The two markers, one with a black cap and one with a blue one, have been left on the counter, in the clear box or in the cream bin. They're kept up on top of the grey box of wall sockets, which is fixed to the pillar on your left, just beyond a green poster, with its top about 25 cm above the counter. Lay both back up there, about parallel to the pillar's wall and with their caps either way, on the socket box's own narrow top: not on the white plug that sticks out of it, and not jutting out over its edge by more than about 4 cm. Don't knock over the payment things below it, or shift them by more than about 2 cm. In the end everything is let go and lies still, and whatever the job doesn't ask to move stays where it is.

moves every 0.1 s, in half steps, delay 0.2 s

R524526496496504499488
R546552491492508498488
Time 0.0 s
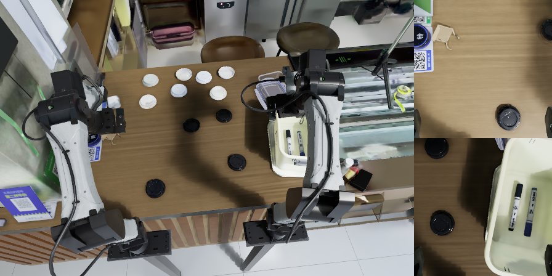C557 R556655372495589546599500511098 L421650358498586550600498509098

R580582502497514495473
R600592514506514493479
R608592520511514490471
R605590524513512489480
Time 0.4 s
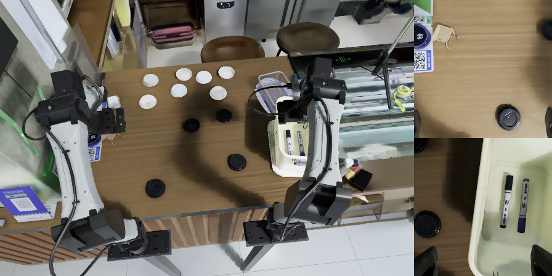C557 R566666373501590543600498502071 L421650358498586550600498509098

R582562528515506490482
R563542527515502491491
R532520521509498496500
R511514507
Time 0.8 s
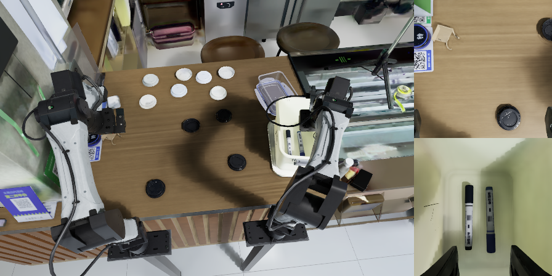C557 R585679378512585551599492491041 L421650358498586550600498509098

R497508503
R497504503
R498504501
R499504504
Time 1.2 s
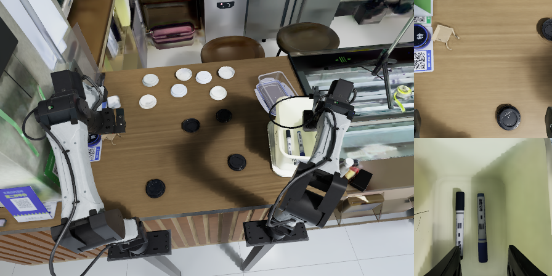C557 R588681380513584552599491490039 L421650358498586550600498509098

hold
hold
hold
hold
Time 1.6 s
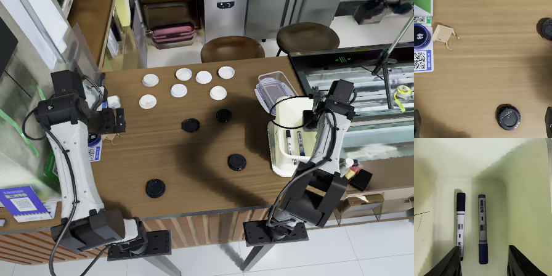C557 R588681380512584553599491491039 L421650358498586550600498509098

hold
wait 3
R498530499496500501500
R498562501491500504500
R499594512488500505500
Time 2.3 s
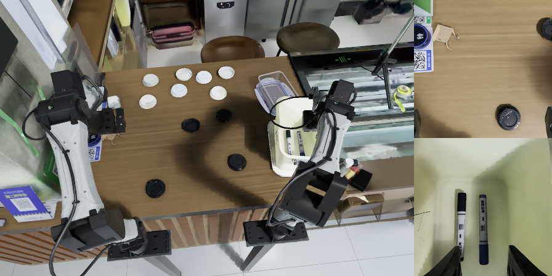C557 R588682380512584553599491492039 L421650358498586550600498509098

R502608523491500504500
R506612531493500502500
R506612533
R503608536496500499500
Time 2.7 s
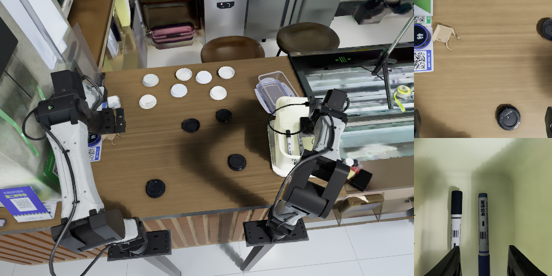C557 R589694383511585551599492492039 L421650358498586550600498509098

R503604536
R501588529498502499500
R502574523
R501556519501504498500
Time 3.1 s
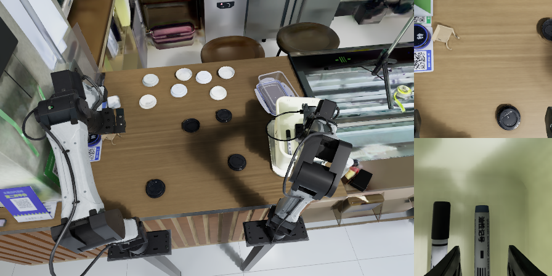C557 R591715391510585552599492493039 L421650358498586550600498509098

R503546521503502497500
R495540505496502499500
R488540491489502503500
R487530486489502503500
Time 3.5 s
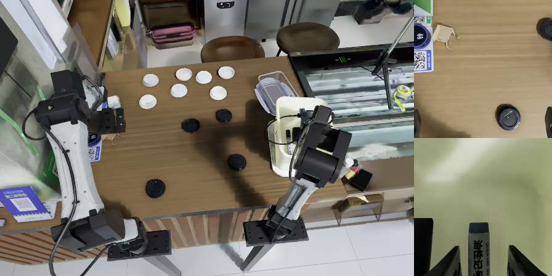C557 R593723395511584554599491493039 L421650358498586550600498509098

R489530487489502503500
R489530487489502503469
R489530487489502503469
R491528485489504501487
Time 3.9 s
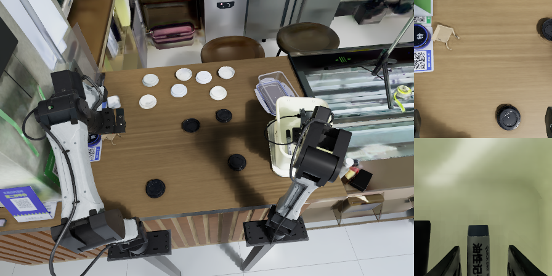C557 R593725395511583554599492493030 L421650358498586550600498509098

R493528486489504501492
R493528486489504501492
R493526486490504499492
R493528486490502499490
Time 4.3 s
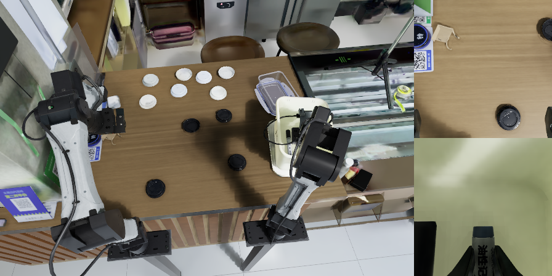C557 R592725396510583554600493493016 L421650358498586550600498509098

R493526486490502499490
R493526486489502501490
R493528486489502501490
R493526486489502501490
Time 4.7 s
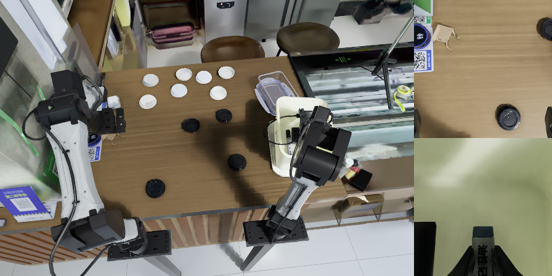C557 R592725396510583554599493493016 L421650358498586550600498509098

R493528486489502501490
R493526486490502499490
R493526486489502501490
R493528486489502501490
R493526486490502499490
R501474502501502498490 L512510503501498482495
R511420521512500495490 L524520504501494463495
R512362526514500493490 L541532517507490436488
R515308531519500491490 L554534529512488416490
R520268542526500488490 L567532534518486401487
R518260540526500488490 L576524534520484394491
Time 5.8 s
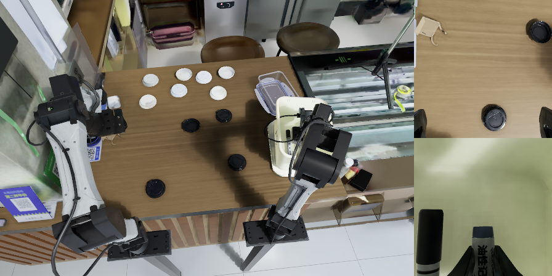C557 R591720393508587549600495493016 L423655360510586551597481513087

R482286528518498501490 L581520530517482389487
R447310519513496512490 L583516524514482386490
R391362515508494531490 L573498538525486391486
R347404516506494547490 L561482551534488393490
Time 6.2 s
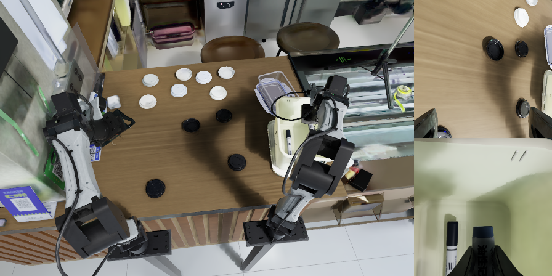C557 R592694396509586551600494493016 L430663366538571560580442518072

R322436515506494557490 L561486537525490391487
R319442519506496564490 L569512512502498383491
R318442514504498565490 L567532495479506393493
R315446505496500569490 L551536495468508409500
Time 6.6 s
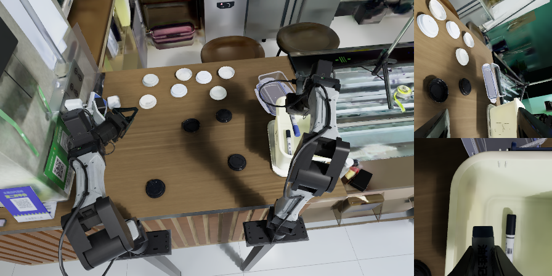C557 R568683397486588546599517498016 L436662380555520581543410493052

R313450502494500571490 L530534497465506435500
R315454503492500570490 L515522498471504459500
R318464500487500571490 L509510498483502479500
R320474494482498570490 L506504500492502490500
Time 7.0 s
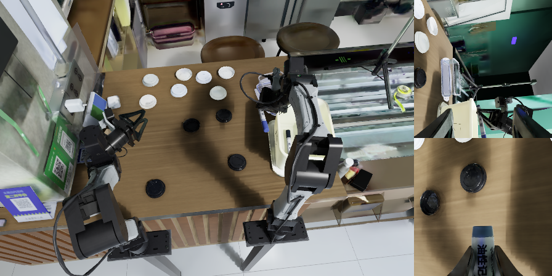C557 R538680399458580543589546500016 L443666380561501579506400497047

R322480492477498571490 L507504498497502495500
R322486492473498570490 L507504498
R324490493470498567490 L506504500
R326492491468496566490 L502502501
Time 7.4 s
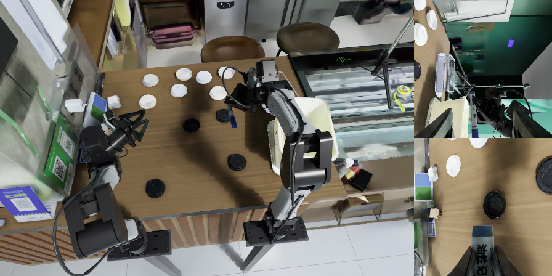C557 R509677402433562541569572503016 L444666380561501579499400502047

R329490496469496564490 L502502501
R331492497467494564490
R343490500468494558490
R353488501469494554490
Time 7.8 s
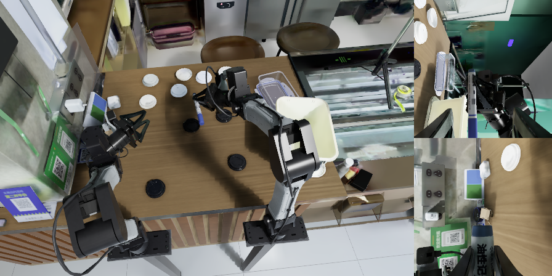C557 R478674406414536537540592505016 L444666380562501579499400502047

R381476504477494548490
R404456510488498544490
R445446514496502530490
R472446513497504518490
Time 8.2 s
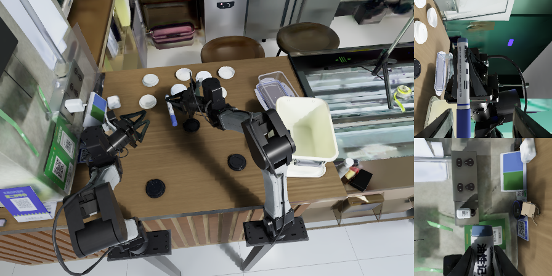C557 R455676405406515529516599499016 L444666380562501579499400502047

R489450511501504511490
R491452510506502510490
R492456508506502508490
R490458508507502506490
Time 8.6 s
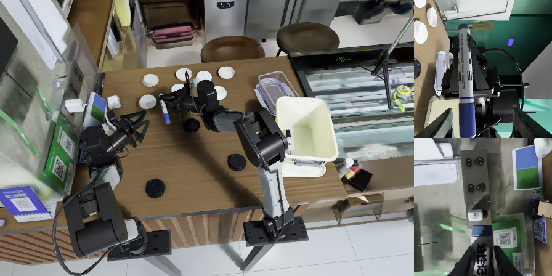C557 R449674406405507529505600494016 L444666380562501578499400502047

R493466504507502504490
R494478500
R497488497
R499490498
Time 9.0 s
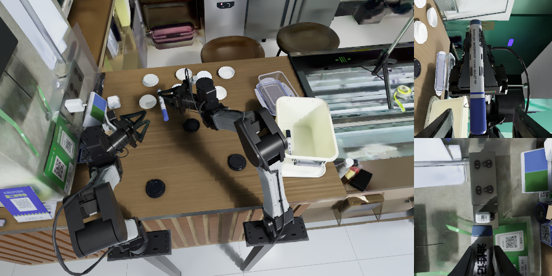C557 R448670407405504530503600496016 L444666380562501578499400502047

R501492498
R501492498
R501492498
R501492498
R501492498
R501492498
R501492498
R501494498
R501494498
R501494498
R502494499
R502494499
R502494499
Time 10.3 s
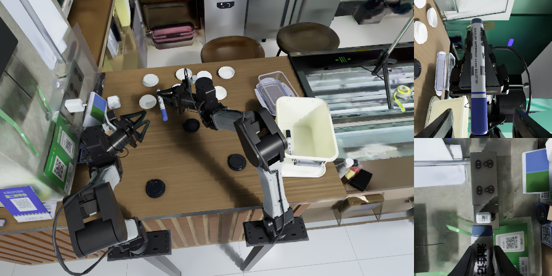C557 R448669407405504530503600497016 L444666380562501578499400502047

R502494499
R501496498
hold
hold
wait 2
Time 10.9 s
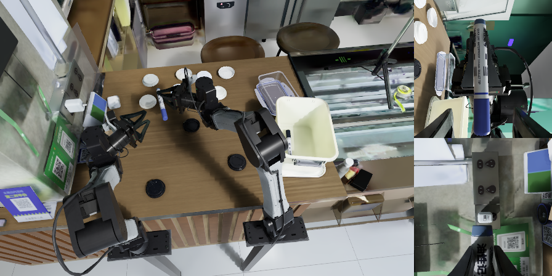C557 R448668407405503530503600498016 L444666380562501578499400502047

L518504519498502499500
L537508539496502499500
L555504560
L555486574504496501500
L537470572510492503500
L521468561510490503500
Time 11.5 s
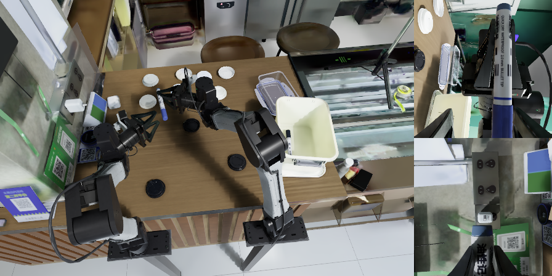C557 R448668407405503530503600498016 L453672384566504575498400508047

R495500495 L510472540508494500500
R497500495 L502476525506494500500
R499500496 L493476517506496500500
L494476515506496500500
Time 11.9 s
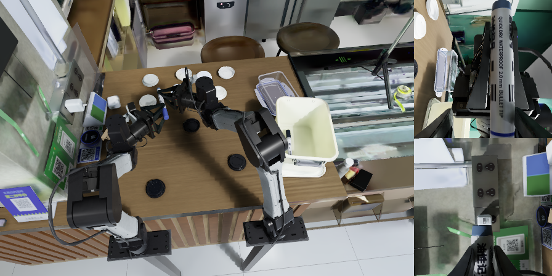C557 R448669407405504532503600498016 L458671391564503577499400505047

L496476514
L496476514
L497478510
L498484506
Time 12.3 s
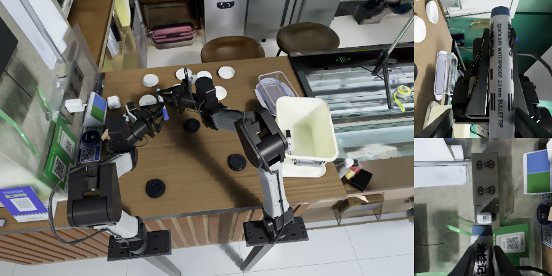C557 R448669407405504531503600498016 L458671392563503577499400505047

L499492502
L499496502
hold
hold
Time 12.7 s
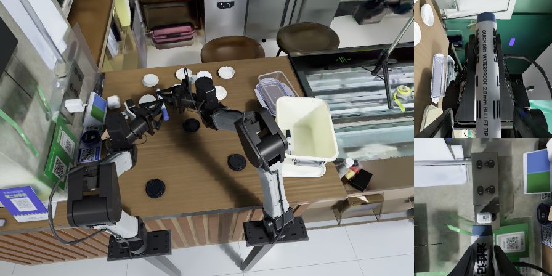C557 R448669407405504531503600498016 L457668393563501578499400503047

hold
hold
L500500500500500500461
L500500500500500500461
L500500500500500500483
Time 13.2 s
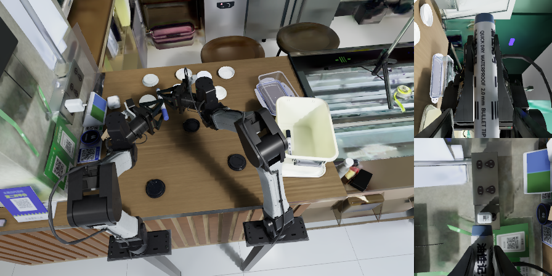C557 R448669407405504531503600498016 L457668393563501578499400503047

L500504500498500501492
L500504500498500501492
L500502500498500501492
hold
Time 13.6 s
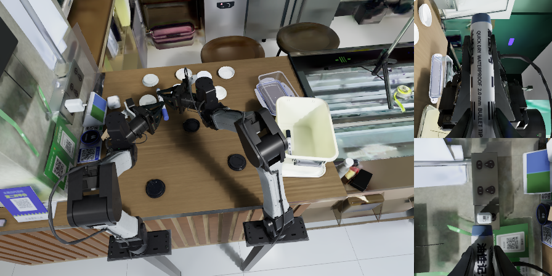C557 R448669407405504531503600498016 L458667393563501578499400502017

hold
R498500499500498500523 L499504498
R498500499500498500523 L499504498
R498500499500498500515
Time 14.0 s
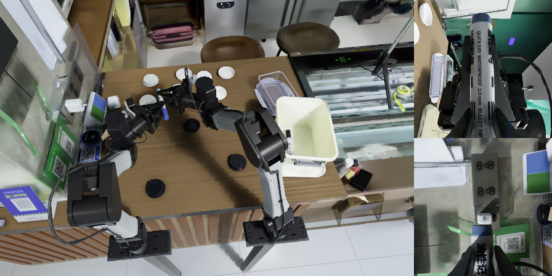C557 R448669407405504531503600497020 L458667394563502578499400503017

hold
hold
hold
R528500495 L479484476509500504490
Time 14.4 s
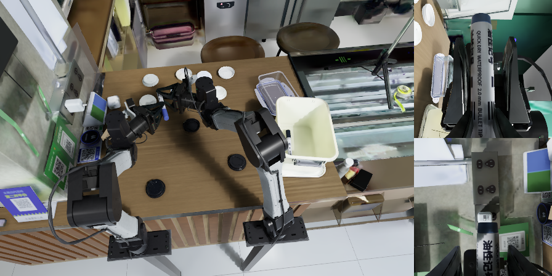C557 R448669407405503530503600497038 L457668394563502578499400504017

R555500486 L460470456516502510490
R600490473509504488500 L431458465516500540490
R636482472518510478500 L415458484513502570490
R650488473522512462500 L415452509511506590490
R650500473523512450500 L416440519519512602490
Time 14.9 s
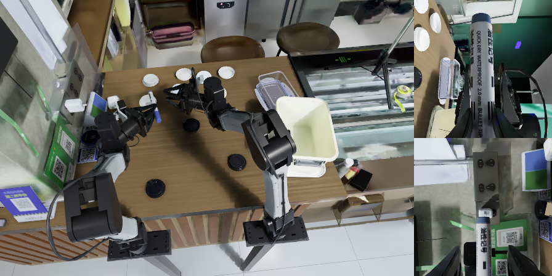C557 R455667405405504530503600498038 L451666390560506580504400505017

R648522473522510442500 L420452520516516605490
R647534475523508438500 L410474528507514605490
R651538478523506436500 L403490530502510604490
R652530482526506434500 L397492531497508605490
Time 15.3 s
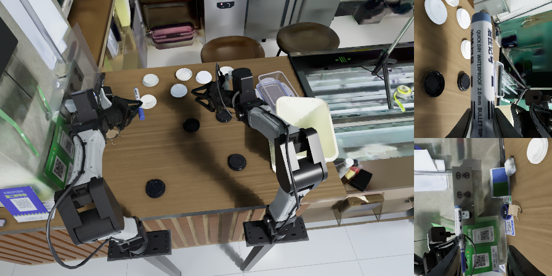C557 R485666400413529540530595496038 L437662390552543574547413516017

R654514487528504433500 L394492526493508604490
R656508487527504430500 L390492525489506603490
R659512486525504430500 L394496518484506601490
R662520483519504428500 L394500511478504600490
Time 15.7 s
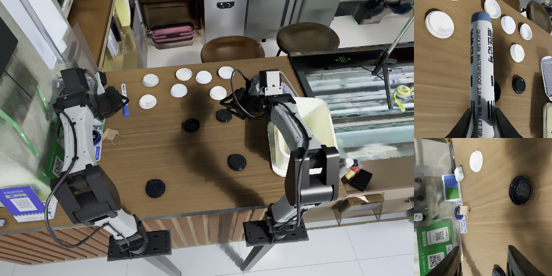C557 R512672394429555543558581493038 L424660392529568568583447517017

R665524477515504427505 L397496512478506600490
R666522475511504428505 L396492518478504598490
R665522469507502427500 L396492512476504597490
R664524465502502428500 L398496504471504596490
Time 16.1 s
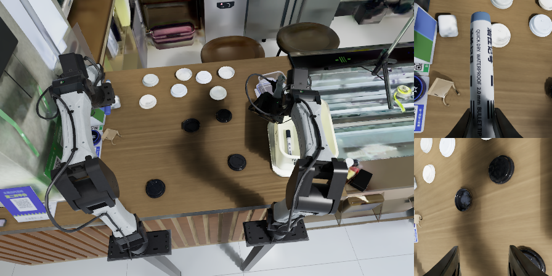C557 R539675389453572550581559492041 L410658394494579560598495517017

R654524464499502434500 L401490505474504592490
R644524464498502437500 L406484510477504589490
R617520471497500448500 L422484513483500574490
R597518478497500456500 L437498510482498559490
